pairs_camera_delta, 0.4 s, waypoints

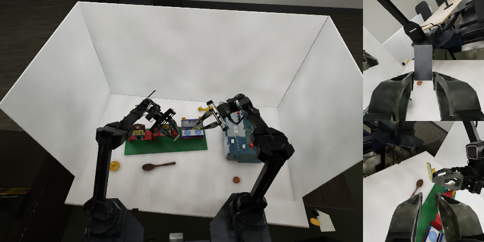R 83 24 909, -85 51 13, -49 -86 17, 20. L -28 66 942, 66 70 -27, -69 71 16, 27. Camera 1059, 1 -57 -82

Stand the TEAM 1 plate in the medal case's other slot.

R: position x=-37 y=-5 z=-16 rotation rx=+6.6 ry=-3.2 rz=-13.7 grip=-1 | L: position x=+2 y=+5 z=+1 rotation rx=-0.3 ry=+0.4 rz=+0.5 grip=-27
